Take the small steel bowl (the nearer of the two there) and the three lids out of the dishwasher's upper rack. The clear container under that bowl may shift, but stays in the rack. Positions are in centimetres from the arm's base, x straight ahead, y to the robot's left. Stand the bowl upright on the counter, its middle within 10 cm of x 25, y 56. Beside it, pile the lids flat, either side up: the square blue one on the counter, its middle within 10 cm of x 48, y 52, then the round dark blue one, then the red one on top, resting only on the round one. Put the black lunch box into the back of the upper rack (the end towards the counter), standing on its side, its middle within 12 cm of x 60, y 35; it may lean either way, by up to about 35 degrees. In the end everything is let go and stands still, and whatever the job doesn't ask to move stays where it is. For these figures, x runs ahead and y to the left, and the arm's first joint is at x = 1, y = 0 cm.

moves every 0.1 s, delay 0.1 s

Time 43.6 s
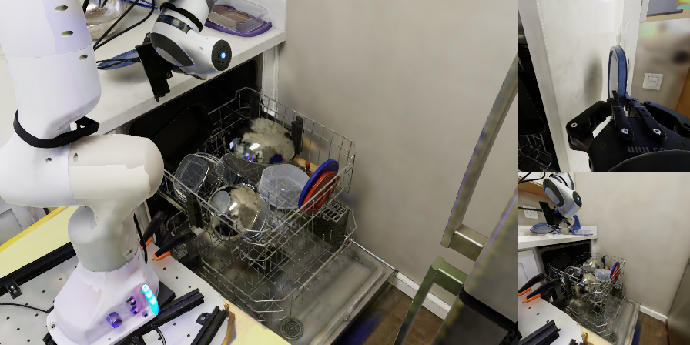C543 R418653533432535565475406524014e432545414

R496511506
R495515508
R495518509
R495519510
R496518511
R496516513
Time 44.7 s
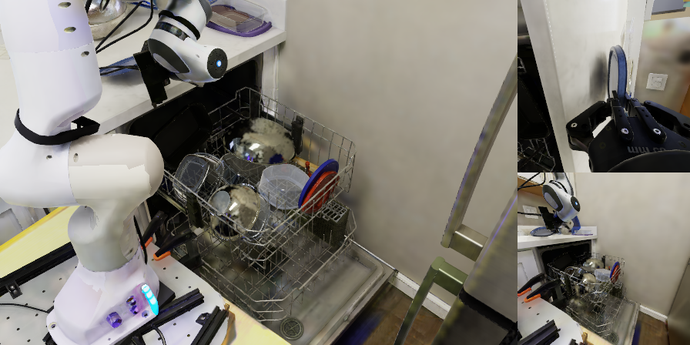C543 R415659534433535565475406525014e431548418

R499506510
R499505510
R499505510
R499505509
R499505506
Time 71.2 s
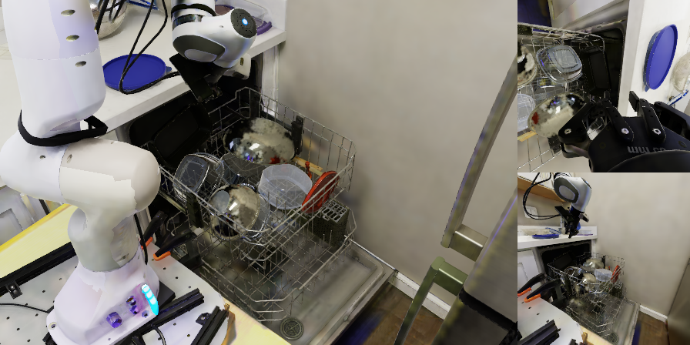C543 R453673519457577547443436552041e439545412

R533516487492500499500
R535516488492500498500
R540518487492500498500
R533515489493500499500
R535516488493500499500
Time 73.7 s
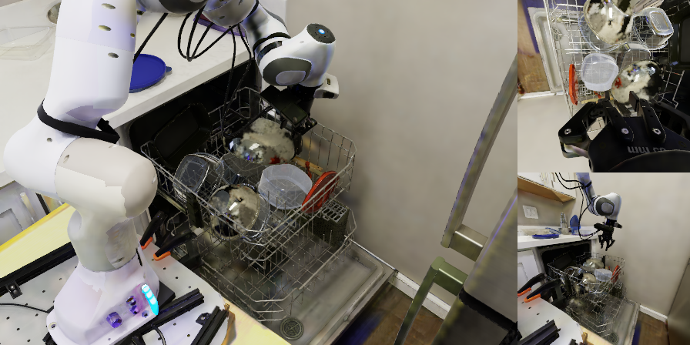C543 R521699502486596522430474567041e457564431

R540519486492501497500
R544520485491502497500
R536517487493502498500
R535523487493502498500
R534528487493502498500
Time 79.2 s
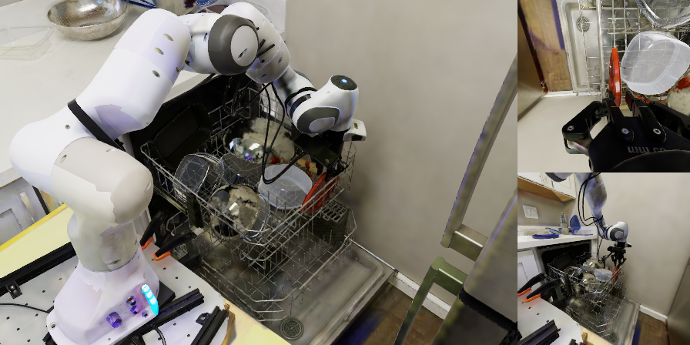C543 R548737497496600508430491571028e474598442

hold
hold
hold
R499500500500500501472
R499500500500500501472
R499500500500500501476
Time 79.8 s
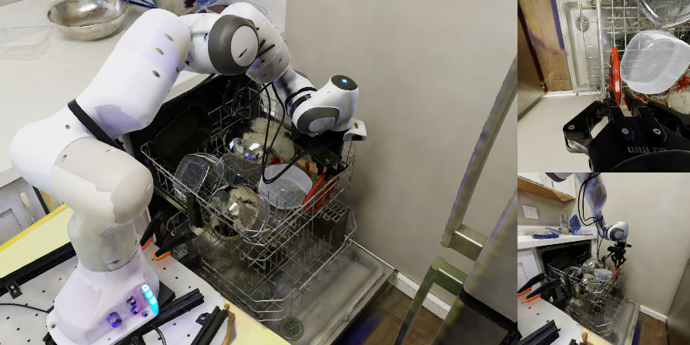C543 R548737497496600509431491571019e474598442

R499500499500500501486
R499500499500499501488
R499500500500499500488
R499500500500499500488
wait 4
R499476499
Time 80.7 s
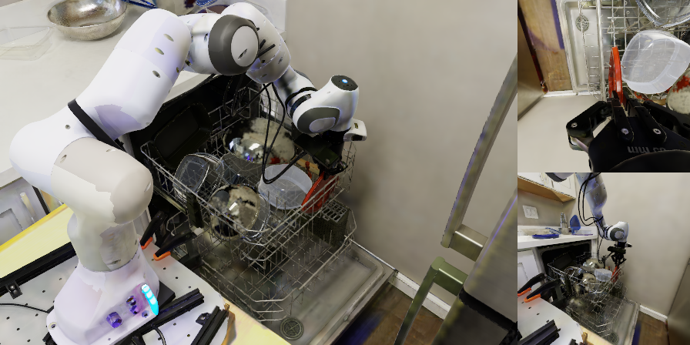C543 R548737497496600509430491571013e474598442

R499452499
R499429499
R496413495
R492431490
R486431487498502502490
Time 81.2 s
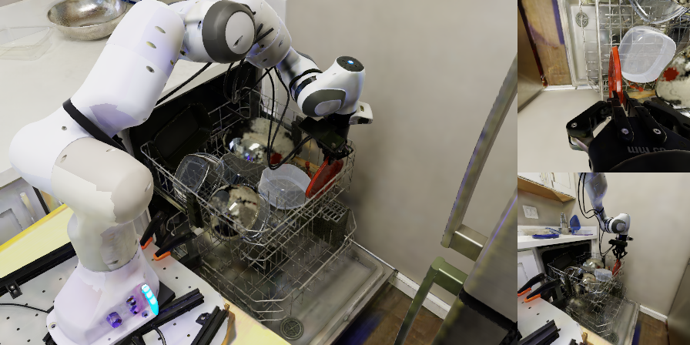C543 R551721500497599512429489570013e472590440

R483433485497502502490
R474428488499502504490
R466423492501502506490
R452426496505502509490
R442431498507502512490
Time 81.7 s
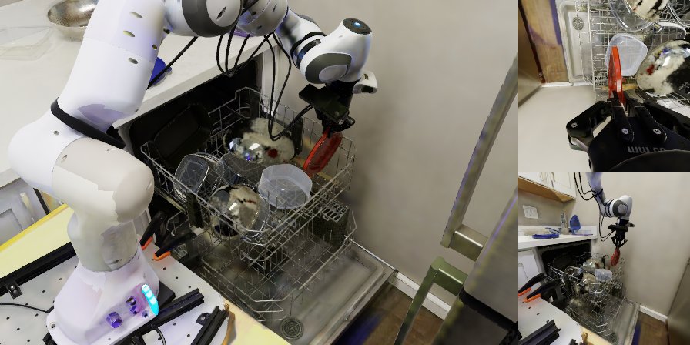C543 R547697502492599515429484568013e467574433

R433437500509502514490
R429442503511502516490
R428444504512501516490
R429445504512500516490
R430445504513500516490
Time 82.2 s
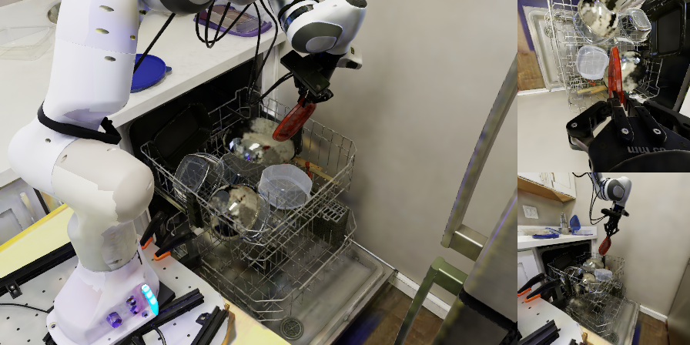C543 R527674508476593528433463565013e460559423

R430445503513500516490
R430446503513500516490
R430447503513500516490
R435456501511500514490
R441465499509500512490
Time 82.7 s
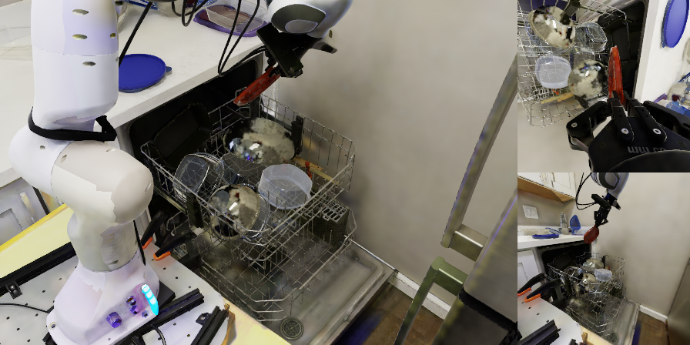C543 R504654515459580543442440555013e454549413

R446472497508500511490
R459482494505500508490
R459486495505500508490
R456487497505501508490
R451486499506501509490
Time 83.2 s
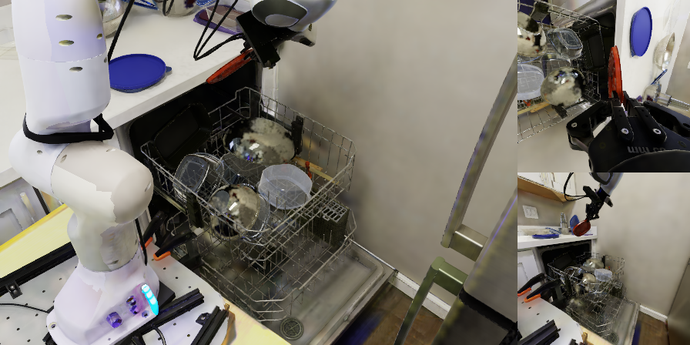C543 R488645519450570551449428547013e449545407

R459489496504500507490
R457491496504500507490
R454492497504500507490
R449494499505501508490
R457496496504501506490
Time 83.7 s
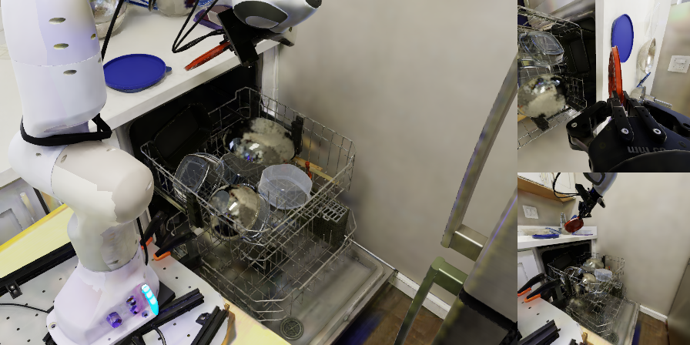C543 R474640523443561556455420541013e446543404

R457500496503501506490
R457502497503501505490
R452504499504501506490
R461505497502502504490
R461509497502502504490
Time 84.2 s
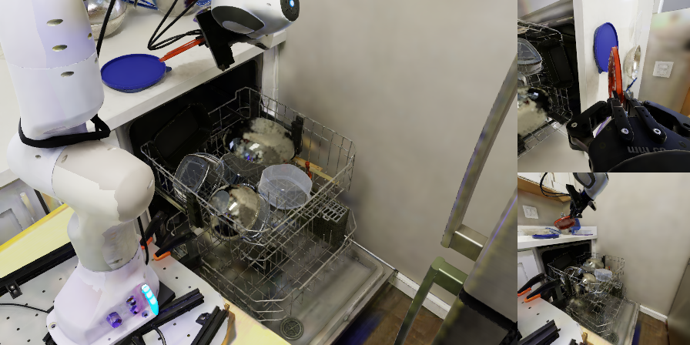C543 R458639526437551559462414534012e443542403

R460510497502502503490
R455512498502502504490
R463511496501502503490
R462513496501502503490
R461514498501502503490
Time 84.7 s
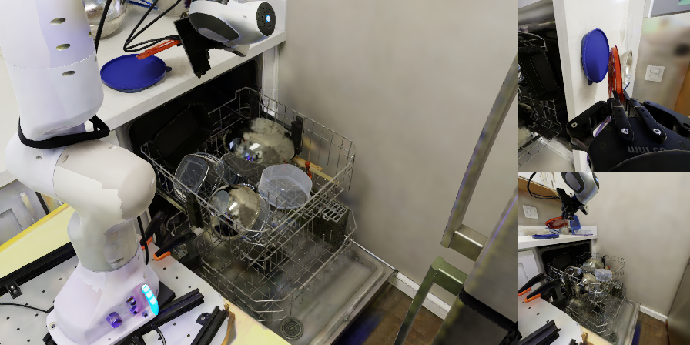C543 R443640529434543561468410529012e440542404

R458515499501502503490
R465516497500502502490
R468517497500501502490
R474516497500502502490
R477516497
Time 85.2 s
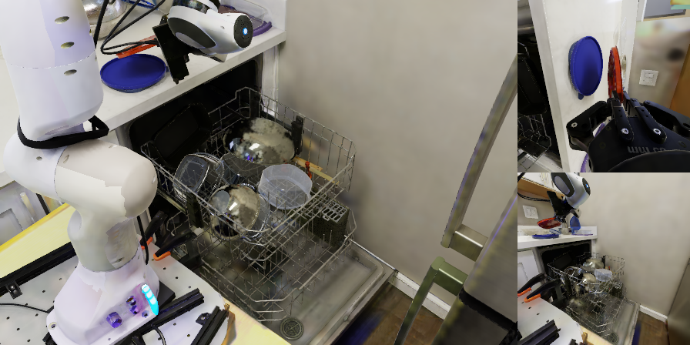C543 R429642532432537563472407524012e438542406

R480516496499502501490
R483515496
R486514495498501500490
R488514494
R489514494498501500490
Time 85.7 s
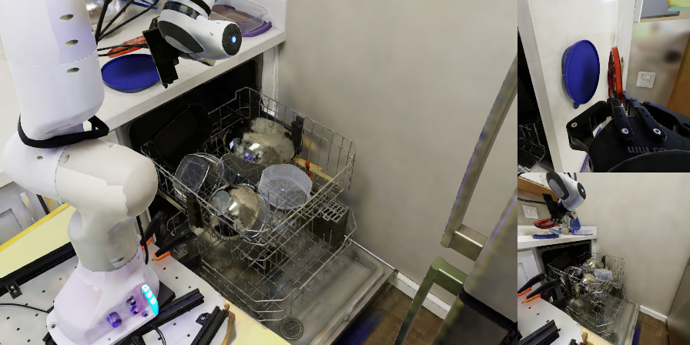C543 R423643533431534564474406522012e438543407

R489514494
R489514494498501501490
R491513494497501500490
R493512493497501500490
R495511493497501500490
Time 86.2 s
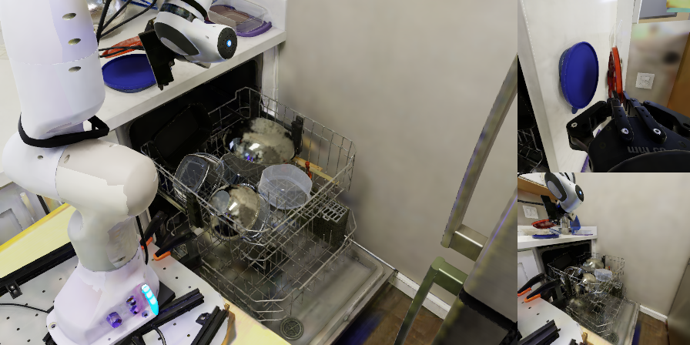C543 R420644534431532565475405521012e438543409

R497510493497502500490
R497510492497501499490
R497511492497501499490
R497509492497501499490
R499506494
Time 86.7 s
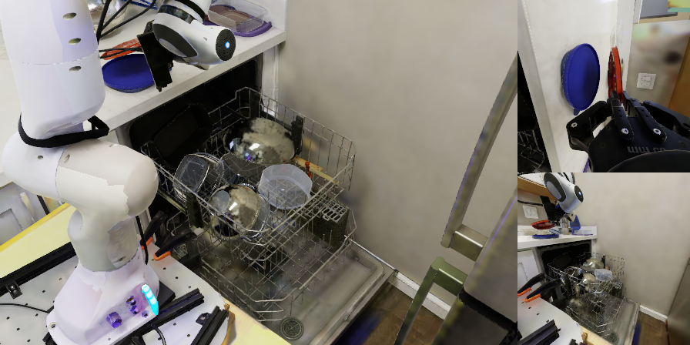C543 R419646533431533565475406522012e437543409

R500502497
R501499498
R502497499
R501497499
R501497499
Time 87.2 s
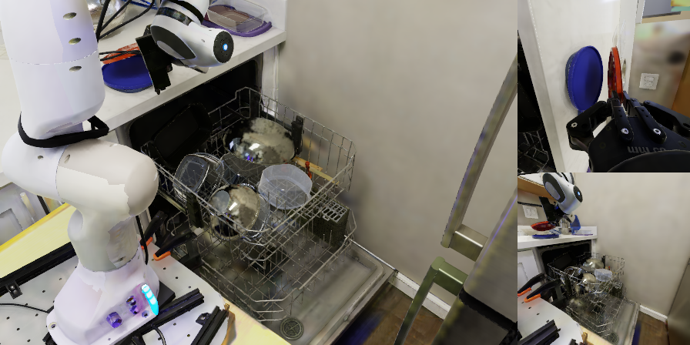C543 R419648532432534565475406524012e437543409

R500497499
R500498499
hold
hold
hold
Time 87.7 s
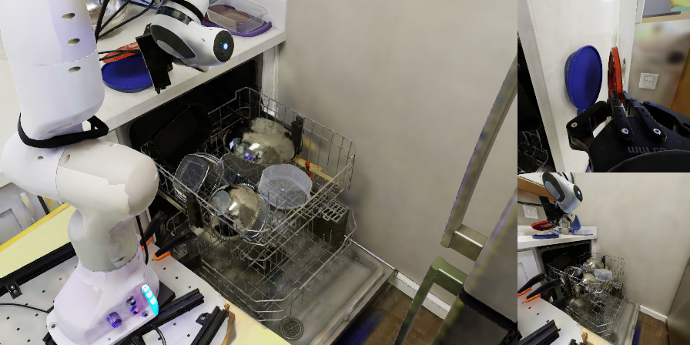C543 R419647532432534565475406523012e437543408

hold
R498506502
R496510504
R496514505
R496516507
R497517508
R498517509
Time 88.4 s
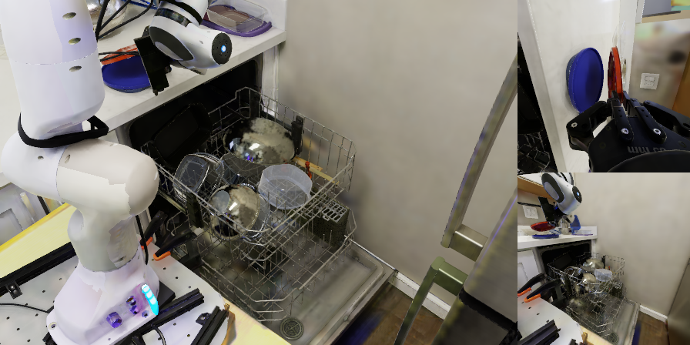C543 R418649532432534565476406525012e437543409

R498516510
R498515511
R498513512
R499510512
R500508512
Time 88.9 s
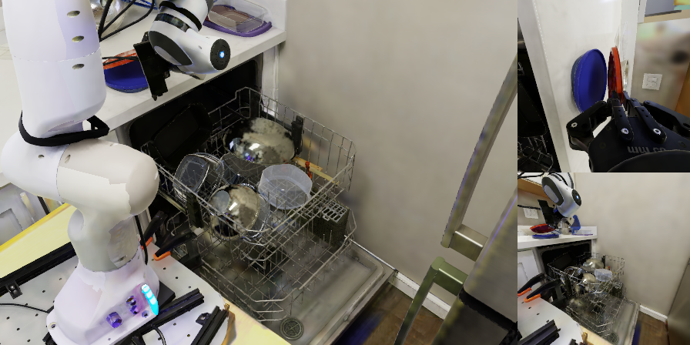C543 R417652532432535564476406525012e437544411

R501506511
R501506511
R500506509
R500505507
R500503504
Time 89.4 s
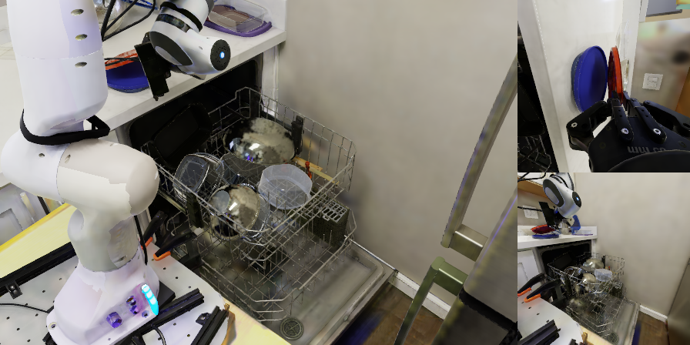C543 R417654534432534565475406524012e438546413

hold
R501498499
R501498498
R501498498
R501498498
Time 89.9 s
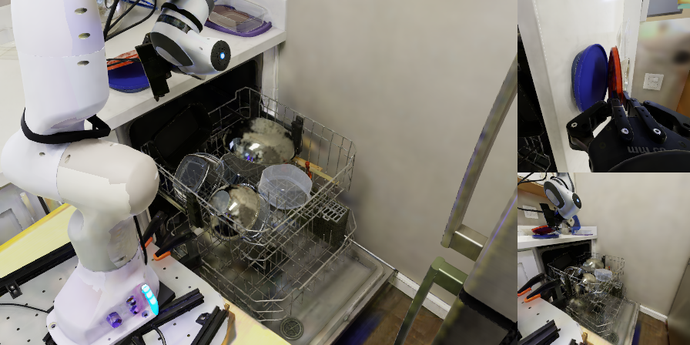C543 R417655535432534565475406524012e438546415

R500498498
R500498498
R499498497
R499498497
R500498497
R500501497498500498528
R500504497496500496528
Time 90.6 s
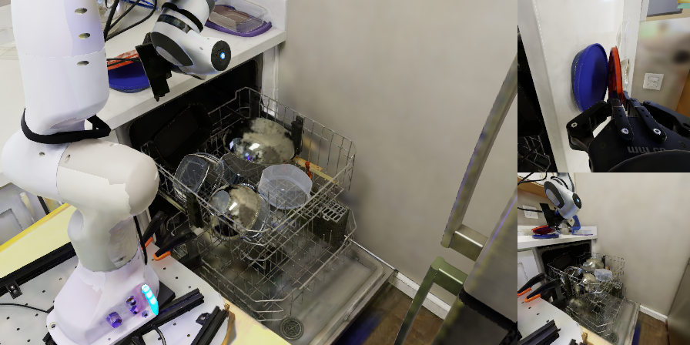C543 R417654535432534565475406524013e438546415

R500512497490500490527
R499520496485499486518
R497522497482499483509
R496521500481500482500
R497518502482500483500
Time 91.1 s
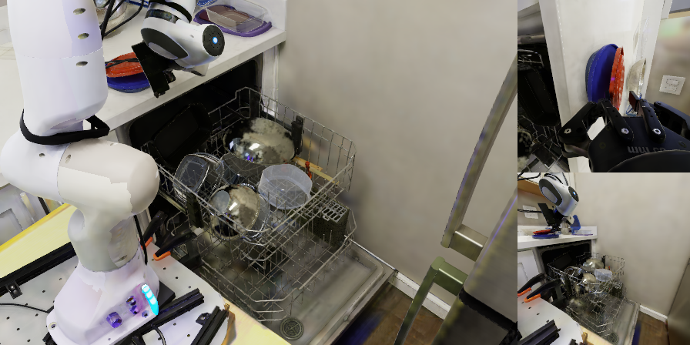C543 R418660534439552559461415535041e436546414

R498515503483500484500
R506509497488501490500
R513506491493501495500
R524503481496501498500
R533501471497501499500
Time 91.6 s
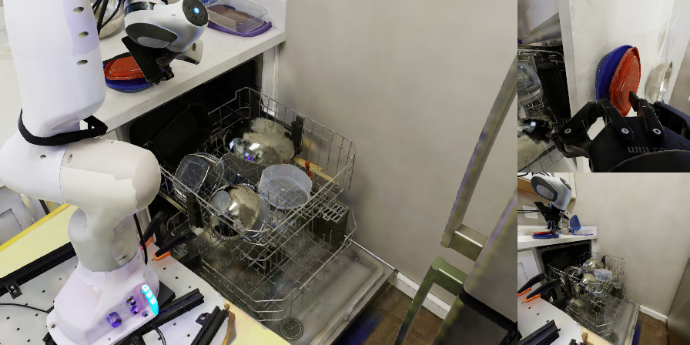C543 R418664533448569550449428546041e433545413

R528499472497500500500
R526498467
R526499464
R529502459499498501500
R521502467499497501500
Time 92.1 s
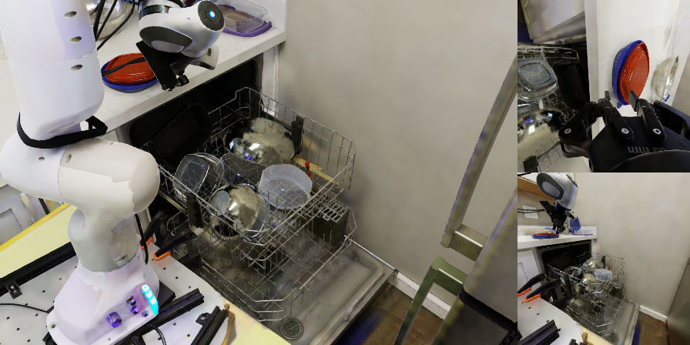C543 R430665525451571551449429549041e435543409

R521510474499492501500
R523518481498487500500
R529526485498484500500
R525525490498487500500
R528530495499486501500
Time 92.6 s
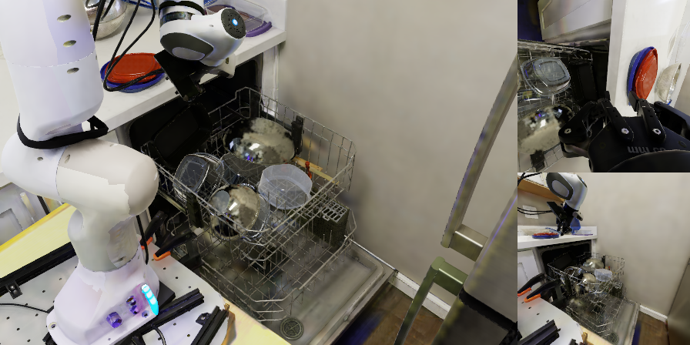C543 R440668516447572546444430545041e438543407

R529533497498484500500
R534536497498482500500
R528531499498485500500
R530532498498485501500
R531533497498484500500
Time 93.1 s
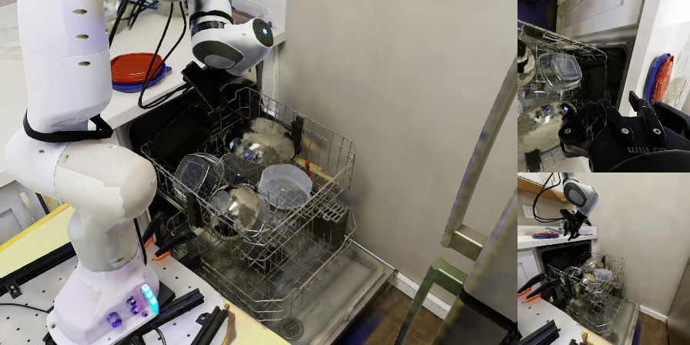C543 R451677513442573536436431535041e445548415

R535535496498482500500
R529530497498486500500
R531532496498485501500
R532533495498484500500
R536536494498482500500
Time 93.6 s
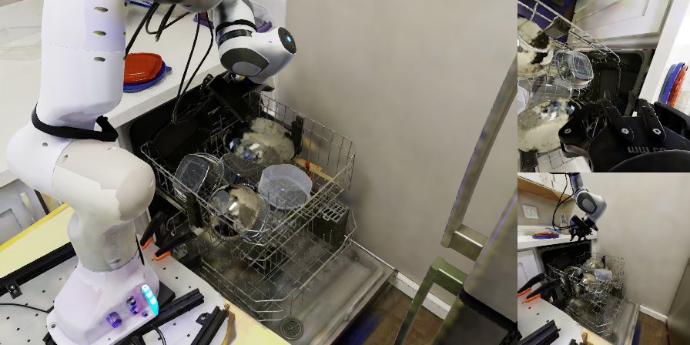C543 R462686512438574526430433524041e453555423

R530530495498485500500
R532532495497485500500
R533534493497484500500
R537536492497482500500
R531531494497485500500
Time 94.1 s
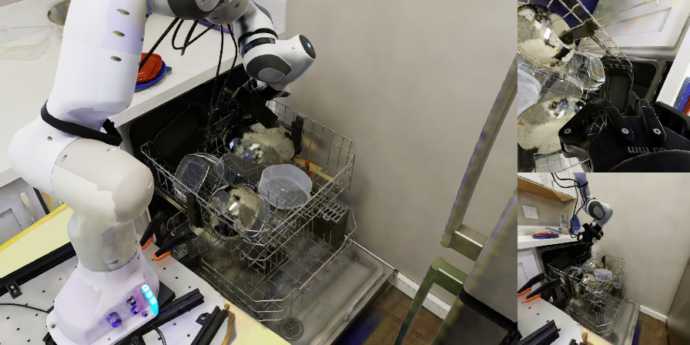C543 R473695509436575516426434512041e460564430

R533532493497485500500
R535534492497483500500
R539536491497482500500
R532531492497485500500
R533533492497485500500
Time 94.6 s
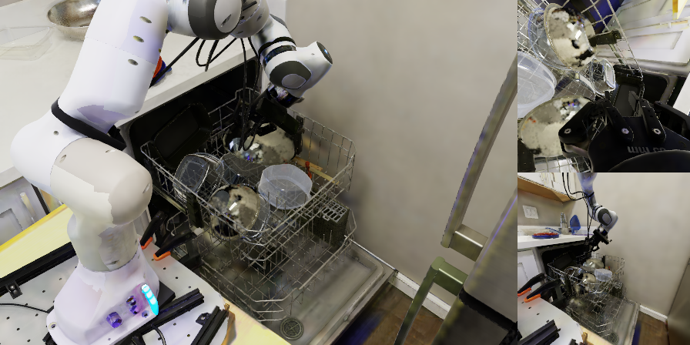C543 R484704507435576505424435499041e467576435

R535535490496483499500
R538537490496482499500
R532532491496485499500
R529537490496485499500
R527542488496484499500
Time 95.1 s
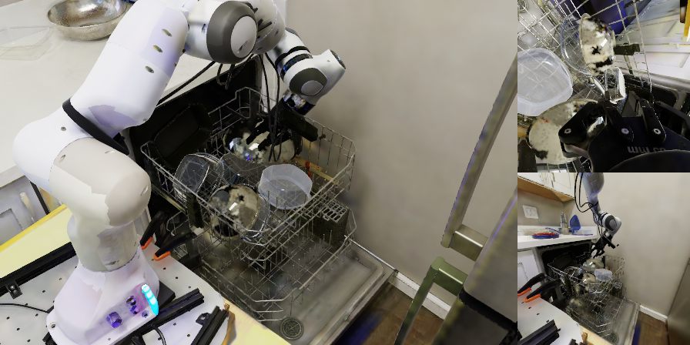C543 R495714505437577494424437487041e473589439

R526544487496484499500
R521539488496486499500
R513536489496489499500
R506532489496491499500
R501528489496493499500
